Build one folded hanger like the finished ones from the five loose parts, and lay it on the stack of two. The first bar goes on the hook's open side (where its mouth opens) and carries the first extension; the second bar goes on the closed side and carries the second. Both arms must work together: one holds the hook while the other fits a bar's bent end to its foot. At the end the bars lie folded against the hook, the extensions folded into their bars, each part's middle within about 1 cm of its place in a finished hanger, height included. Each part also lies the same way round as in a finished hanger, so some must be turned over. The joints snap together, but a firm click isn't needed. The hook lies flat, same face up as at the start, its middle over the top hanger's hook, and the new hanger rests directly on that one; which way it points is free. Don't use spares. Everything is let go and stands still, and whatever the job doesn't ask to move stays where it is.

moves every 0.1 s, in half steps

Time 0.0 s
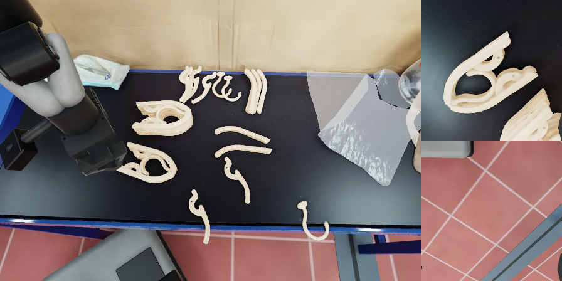C566 R500604223499600500582501557089e490518147 L452605295500600496444503583089e369547313

R502504511503500502460 L511504505497490501460
R504510522507500504460 L520508506493480500460
R507512529508500506460 L526510508490474501460e509492504
R505518528508502506478 L527508503490476501477e512482508
R504516529510502507494e509504518 L528504512492474497493
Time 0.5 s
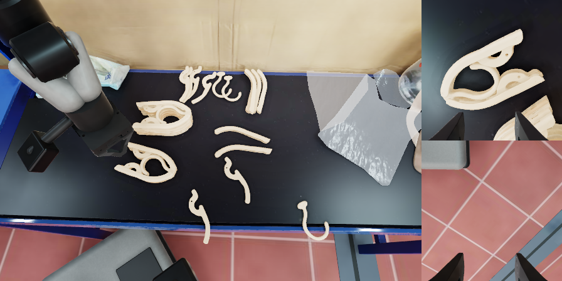C566 R502606228495600506582501557033e491520148 L456607297500600491430507571032e371546314

R504516529510500507500e509500518 L530504513494474498500
R510510528509500504500 L526508508491476499500
R511510534509500504500 L528510505491476499500e512492503
R508512532508502506500 L527510503491474499500e513484506
R503518528507502507500 L529504510492474497500
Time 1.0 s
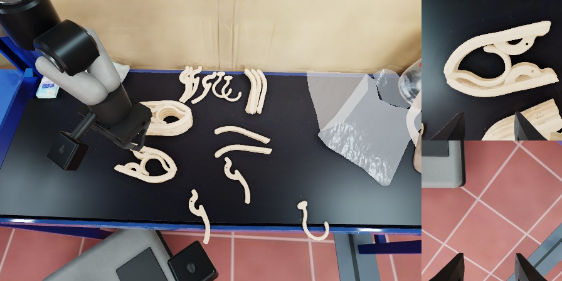C566 R504608234491599513583500556033e493522151 L463610299503599485416510553032e373546314

R503516531510500507500 L532502514492474497500
R505516532508500506500 L530508506489476498500
R504516529508500506500 L529508500488476499500e513502502
R503514531510500507500e509514516 L528508502488474499500e513500502
R504514529510502507500e507514514 L530504506489476498500
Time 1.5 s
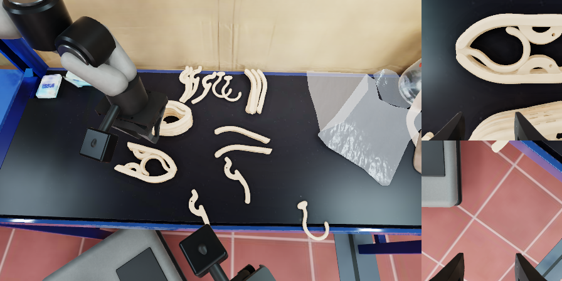C566 R506610241486597520583500556033e494526154 L469612303507598481406512532032e376548314

R507514529508502506500 L533502505491476496500
R504512534508500506500 L533506505491474496500
R505514532508502506500 L532506502488474497500
R503516531510502507500 L531506504489474498500
R503516531510500507500 L531506504489474498500e516508498
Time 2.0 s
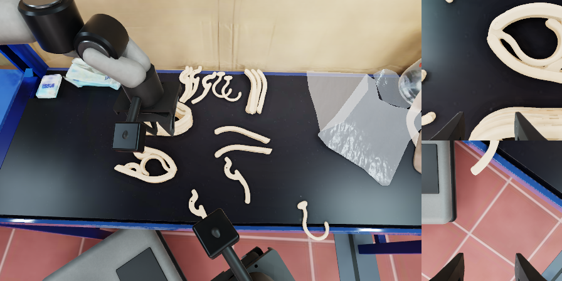C566 R508612248482594527583500555033e496530156 L476613306513597477401515508032e379552313

R504516529508500506500 L531508504489476498500e516508498
R503514531510502507500 L528510505489476498500
R503514531510502507500 L534504503491474496500
R504516529508502506500 L531506501489474498500
R503516531508502506500 L529508503489476498500
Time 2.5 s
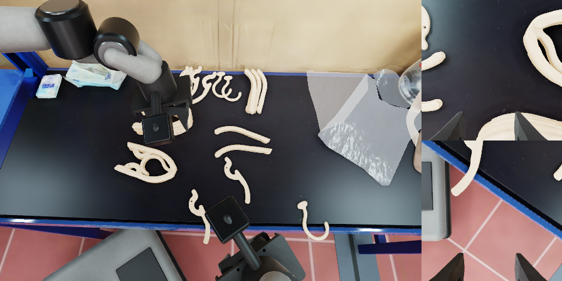C566 R510615254479592534584499555033e497535159 L482615308519595475402515485032e382555312

R502514533510500507500 L531508504489476498500
R503514531510500507500 L532508502489474498500
R503516528509502508500 L532508502489474498500
R502516530509502508500 L531508504489474498500
R500514532509502508500 L530508506491474496500
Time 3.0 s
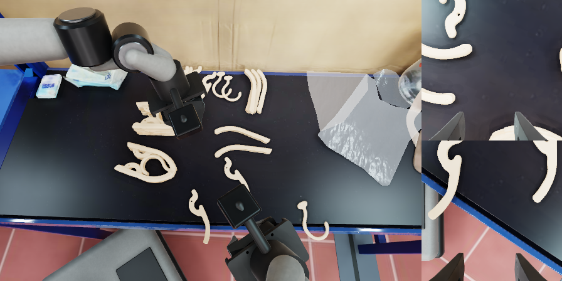C566 R512617261475587542584498554033e497540162 L489618311525593474409513462032e387560310

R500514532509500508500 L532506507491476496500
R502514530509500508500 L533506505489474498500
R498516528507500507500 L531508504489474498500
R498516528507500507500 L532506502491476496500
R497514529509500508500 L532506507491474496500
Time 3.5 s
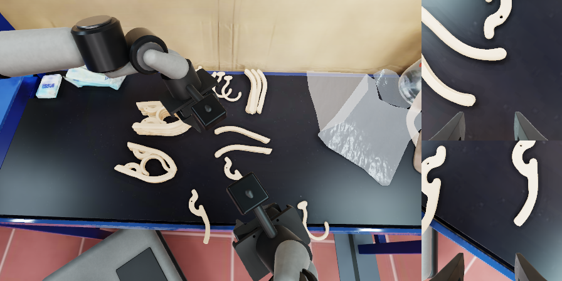C566 R514619268472583549585498553033e498546166 L496620313531591474419511442032e392565308

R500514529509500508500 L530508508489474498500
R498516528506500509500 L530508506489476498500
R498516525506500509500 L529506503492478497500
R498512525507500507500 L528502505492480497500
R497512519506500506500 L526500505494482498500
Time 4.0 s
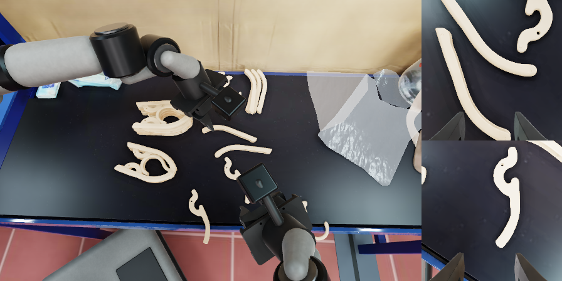C566 R516621274469578554585498552033e497551170 L501622315537590475433507426032e397569305

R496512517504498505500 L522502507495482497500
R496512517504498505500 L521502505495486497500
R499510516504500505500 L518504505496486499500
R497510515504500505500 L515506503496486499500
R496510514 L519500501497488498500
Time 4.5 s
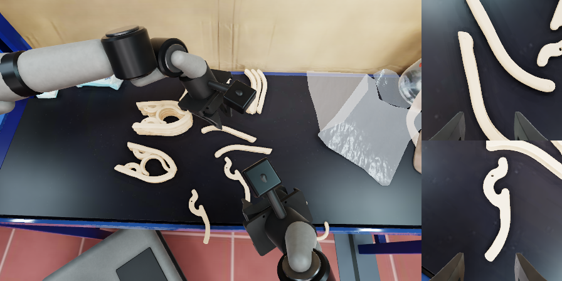C566 R517622277467575557586498552033e497553172 L505623316540589476442504418032e401571303

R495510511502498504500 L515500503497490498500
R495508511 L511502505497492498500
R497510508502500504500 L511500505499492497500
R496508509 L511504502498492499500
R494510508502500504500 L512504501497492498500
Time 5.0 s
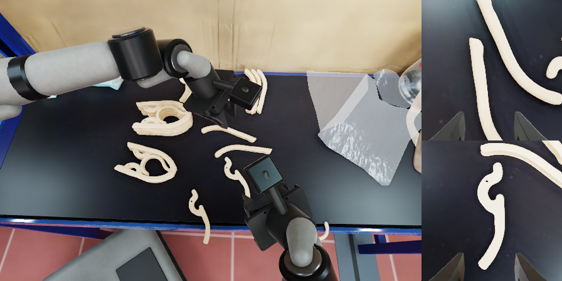C566 R517623279466574558586498552033e497555174 L507623317542588477448503415032e403572302

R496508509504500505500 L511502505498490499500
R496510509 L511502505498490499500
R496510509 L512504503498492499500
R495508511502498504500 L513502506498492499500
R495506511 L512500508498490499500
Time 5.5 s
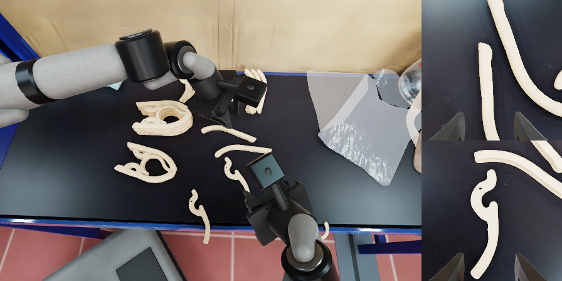C566 R518623281466572560586498552033e496557176 L509624318543588478454501411032e406573300

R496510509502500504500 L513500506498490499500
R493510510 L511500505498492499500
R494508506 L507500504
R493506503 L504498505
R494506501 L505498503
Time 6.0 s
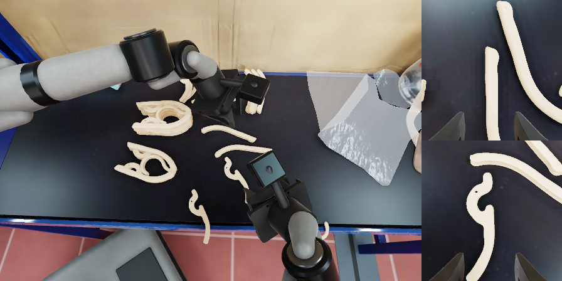C566 R518624282465571561586498551033e496557177 L511624318544587479458499409032e408573299

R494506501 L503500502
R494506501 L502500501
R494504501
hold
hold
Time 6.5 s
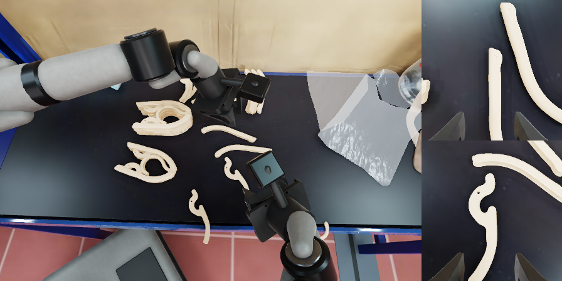C566 R518624283464571561586499552033e496558178 L511624319545587480458500409032e408574299

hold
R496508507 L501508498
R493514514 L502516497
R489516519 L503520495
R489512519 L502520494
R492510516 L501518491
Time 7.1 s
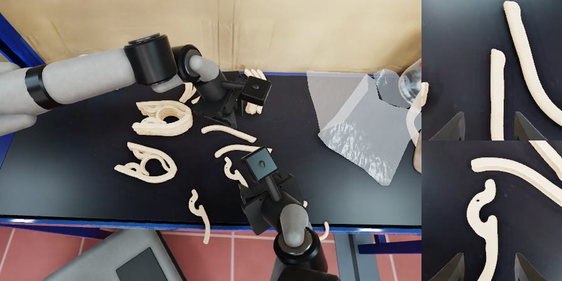C566 R516628286464571560585499552033e495560181 L512627319545587480459500409032e409574298

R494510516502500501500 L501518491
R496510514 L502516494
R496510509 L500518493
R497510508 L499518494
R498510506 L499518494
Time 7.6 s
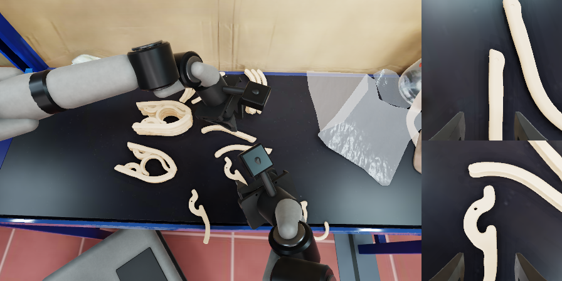C566 R515630288463570561585500552033e494562183 L512630318545587480459500409032e409575297

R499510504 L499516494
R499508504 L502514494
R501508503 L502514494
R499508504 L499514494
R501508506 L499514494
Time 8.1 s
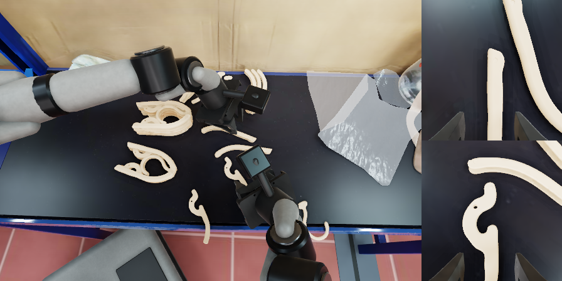C566 R514633289463571560585500552033e493563185 L512632318545587480459500409032e409576296

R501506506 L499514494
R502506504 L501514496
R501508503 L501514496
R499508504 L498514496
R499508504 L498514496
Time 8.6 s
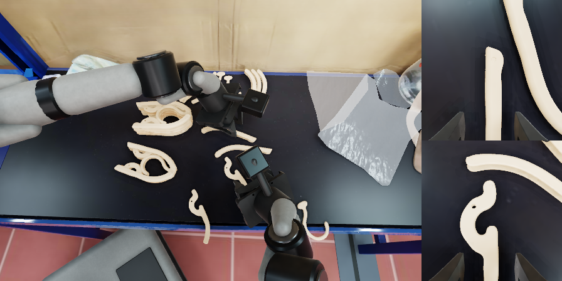C566 R514635289463570560585500552033e493564186 L512634317545587480459500409032e410577296

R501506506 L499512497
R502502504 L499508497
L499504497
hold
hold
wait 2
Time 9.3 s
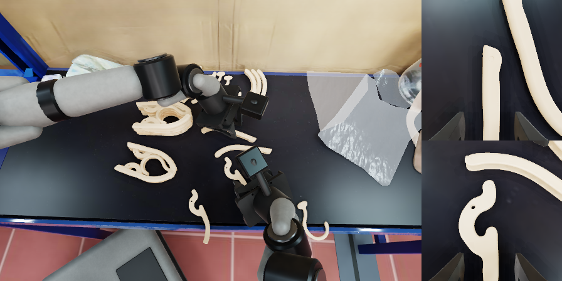C566 R514636289463570561585500552033e493565186 L512636317544587480459500409032e410577295

hold
hold
R502502501 L500504500499502497493
R502506501 L500508500499502497493
R502510501501500498482 L496512499499500502485
R501514498500500500482 L497514498499498502490
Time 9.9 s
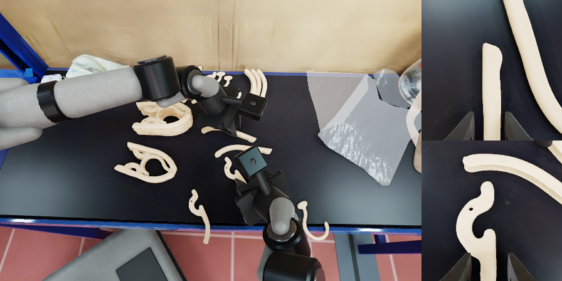C566 R514636290463570561585499552018e492565187 L512637317545587480458501409016e410577295

R501510498500500500492 L499508497500500500495
R499504497 L499504497
R499504497497500501487 L500502500499500502486
R499504497497500501486 L499502502499500502486
R499502497500500500492 L497502501499500502489
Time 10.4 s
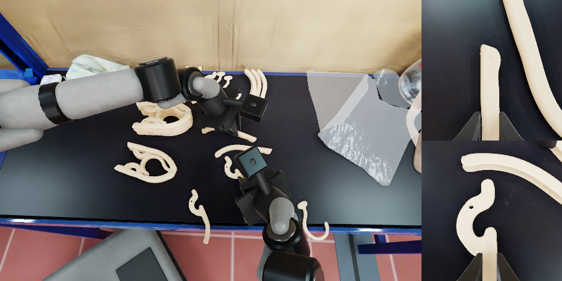C566 R514637290463570561585499552009e492565187 L512638317545587480458501409012e409578295

R499504497500500500492 L497502501500500500489
R501504496497500501492 L497500501500500500489
R502476489502504508492 L499466497496502492490
R502450482505506518492 L499434494491504484490
R500434476508510527492 L499416494487506477490
R501432474509512530492 L494420494486506474490
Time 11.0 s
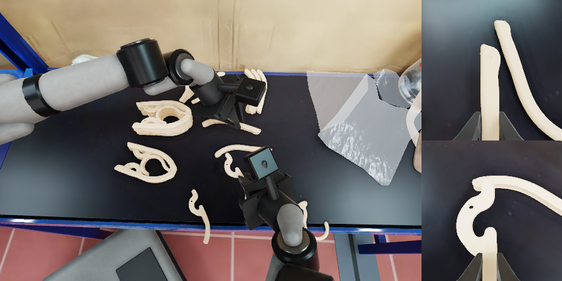C566 R514627288458561567588508548009e493564181 L513624317556579473456501410011e405579296

R492434473509512533492 L493430486483508472490
R481440471510510536492 L491438477483510472490
R475442469510510536492 L491436477483508472490
R475440469510512536492 L492434476483508472490
R474440471510512536492 L492438473482510469490
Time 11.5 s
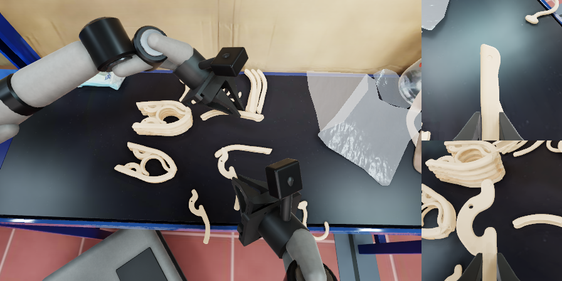C566 R508610282449539577586531541009e493562169 L512607313571557460450501413011e397583293

R476442472509514533492 L493442471482510469490
R473444472509514533492 L492446468481508471490
R469446474509514533492 L496442466482508469490
R471450476508514534492 L496442466482510469490
R470452477508514534492 L495446468482510469490
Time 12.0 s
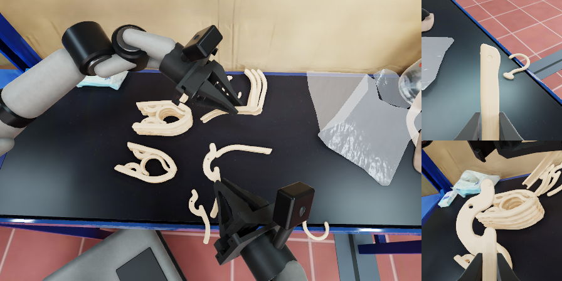C566 R501595277450515585577553535009e490561157 L510594307580531448445502417011e393589287

R471452478508514534492 L494450469482508469490
R470454480509512533492 L492452468483508467490
R473456482509514533492 L491456470482508466490
R476458486509514533492 L493458471481508468490
R478462490511514534492 L495464475482508469490
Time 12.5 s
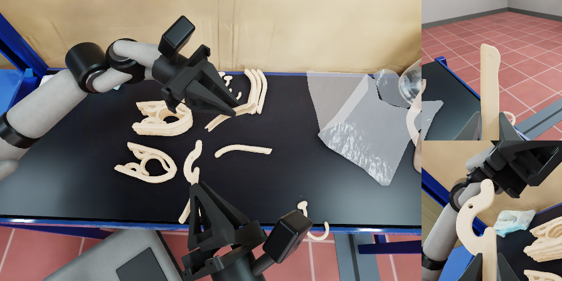C566 R494584273459493591562572533009e486560148 L509583299580500440440507420011e394594278

R481464492511514534492 L494470477482508469490
R485468497511514534492 L493474481482508469490
R488470499509512533492 L493476481482508469490
R492476504510512536492 L495478482482508469490
R496478507510514536492 L496480481481508468490
